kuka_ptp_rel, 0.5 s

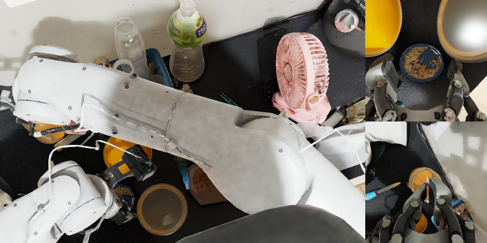R joints 24 -113 -34 -35 29 -9 47, 557 211 184, 39 41 -82, 87 -46 18, 2. L joints 14 -46 -3 -112 20 -4 -71, 346 105 12, 6 -20 -98, -95 -31 0, 83. Camera 178 15 896, 31 -11 -94, -34 -94 0

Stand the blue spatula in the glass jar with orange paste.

R: PTP_REL {A1 -3.94, A2 0.22, A3 3.90, A4 1.44, A5 -6.44, A6 0.42, A7 0.29}
R: GRIP(0.0)
L: PTP_REL {A1 -2.17, A2 0.07, A3 2.42, A4 0.00, A5 -1.01, A6 0.48, A7 1.37}
L: GRIP(84.2)
